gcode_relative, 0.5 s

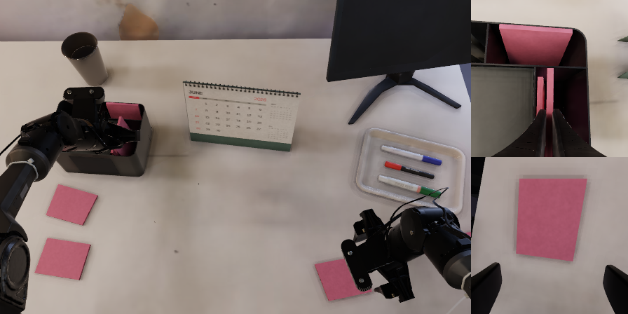R 158 -247 74, -3 10 -99, 96 29 0, 90. L 418 272 120, 47 -14 -87, -8 -99 12, 5. Camera 4 -4 849, 44 2 -90, 0 -100 -2

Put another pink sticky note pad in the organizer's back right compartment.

T1 G91 G1 X0.0 Y0.0 Z0.0 A0.0 B0.0 C0.0 S90.0
T2 G91 G1 X0.2 Y0.8 Z-0.8 A0.0 B0.1 C0.1 S89.7
